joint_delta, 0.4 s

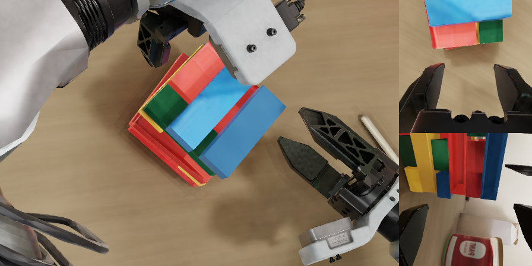R joints -82 -70 117 -13 -21 2 -42, 272 -65 83, 49 84 -23, 12 20 97, 80. L joints -108 49 -90 25 -27 -1 -88, 305 78 131, -19 -19 -96, -79 61 4, 50. Camera 101 194 703, 22 -25 -94, 20 -93 29

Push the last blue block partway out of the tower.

R499500498495498498501502 L482455485560495540522499
